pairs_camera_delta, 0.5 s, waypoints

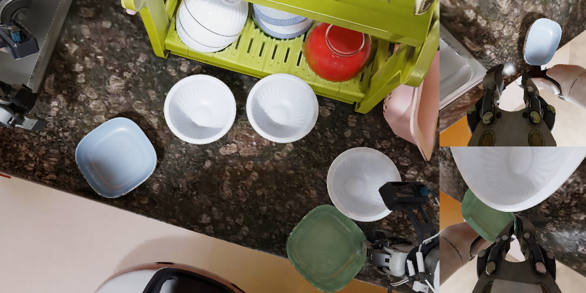R 252 170 770, -39 -4 92, 92 1 39, 4. L -307 -50 742, 44 23 87, 67 56 -49, 35. Camera 812, 0 -20 -98

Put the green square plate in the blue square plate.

R: position x=-36 y=-14 z=-43 rotation rx=+0.3 ry=+0.0 rz=+0.2 grip=-4 | L: rotation rx=+0.1 ry=-0.8 rz=+0.2 grip=+1
